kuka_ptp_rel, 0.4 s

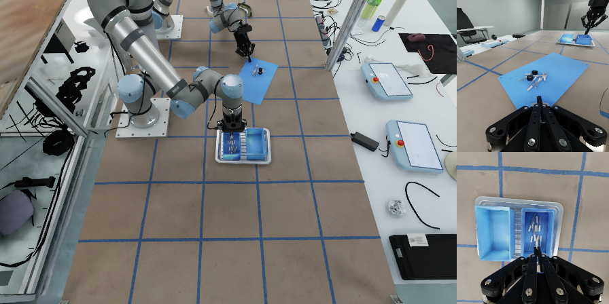R joints 55 -85 125 -130 -89 52, 438 -513 78, 0 0 -100, -100 -5 0, 5. L joints -90 -131 -125 19 41 50, 554 42 16, 35 -75 -56, -90 -43 0, 0. Camera 419 -1112 993, 0 48 -88, 100 -1 0

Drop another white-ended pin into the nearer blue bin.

R: PTP_REL {A1 -0.08, A2 1.80, A3 1.06, A4 -2.85, A5 0.00, A6 -0.08}
R: GRIP(1.8)
